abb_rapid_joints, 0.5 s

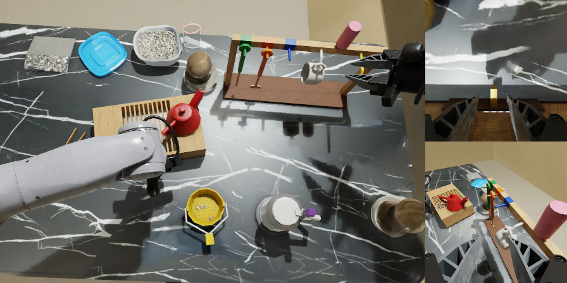R joints 13 -19 -26 -72 68 6 60, 509 -301 292, 40 71 -57, 87 -50 0, 32. L joints 31 -45 -1 -108 35 -10 -76, 342 124 42, 8 2 -100, -22 98 0, 36. Camera 164 3 854, 30 -3 -95, 3 -100 4
T_ROB_R: MoveAbsJ [12.9,-19.0,-26.3,-71.9,68.5,6.2,59.7], vmax, fine, tool0;
T_ROB_R: g_MoveTo 31.6;
T_ROB_L: MoveAbsJ [30.9,-45.5,-0.8,-107.5,35.0,-10.3,-76.0], vmax, fine, tool0;
T_ROB_L: g_MoveTo 35.6;

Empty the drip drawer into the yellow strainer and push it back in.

T_ROB_R: g_MoveTo 32.1;
T_ROB_L: MoveAbsJ [29.3,-46.5,3.4,-105.3,35.2,-9.5,-72.7], vmax, fine, tool0;
T_ROB_L: g_MoveTo 35.9;
